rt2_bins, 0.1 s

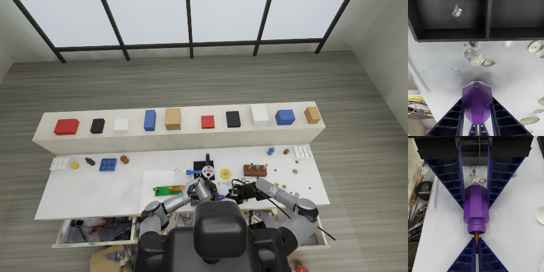R 295 -139 20, -3 76 -65, 100 4 0, 6. L 293 -83 17, 1 -34 -94, 100 3 0, 31. Camera 31 19 1317, 49 -2 -87, -5 -100 0

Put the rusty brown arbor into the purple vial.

0 128 128 128 128 128 128 255 128 128 128 128 128 128 255
